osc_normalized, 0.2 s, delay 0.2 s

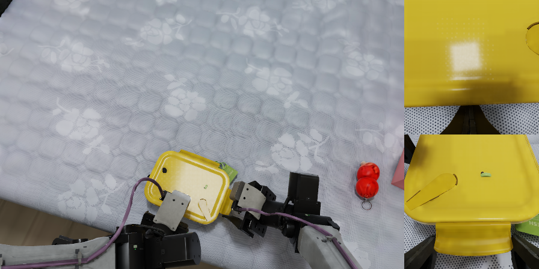R 225 -59 54, 8 81 -58, 99 -10 0, 63. L 154 70 46, 54 -6 -84, -12 -99 -1, 0. Camera 81 -24 806, 37 11 -92, 28 -96 0

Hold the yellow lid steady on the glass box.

[0.000, -0.001, 0.002, -0.003, 0.003, -0.001, -0.74, -0.041, 0.004, 0.145, -0.014, 0.085, -0.023, 1.00]
